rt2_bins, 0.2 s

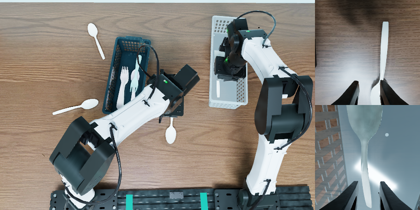R 416 -205 41, 0 12 -99, -11 -99 -12, 22. L 284 -1 89, 17 -2 -98, -4 -100 1, 23. Camera 14 26 909, 33 0 -95, 0 -100 0

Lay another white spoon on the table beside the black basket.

0 127 131 164 127 129 128 191 158 154 150 127 120 140 191
